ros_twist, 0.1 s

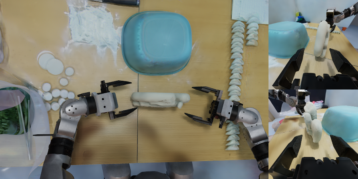R 252 -95 68, 28 93 -23, 95 -30 -5, 76. L 268 91 80, 20 -96 -22, -98 -22 5, 70. Camera 298 198 854, -1 -15 -99, 1 -99 15

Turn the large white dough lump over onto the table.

right_twist: {linear: {x: -0.055, y: 0.012, z: 0.004}, angular: {x: -0.25, y: -1.01, z: 0.42}}
right_gripper: {position: 0.075}
left_twist: {linear: {x: -0.091, y: -0.013, z: -0.022}, angular: {x: 0.27, y: -0.96, z: -0.02}}
left_gripper: {position: 0.065}
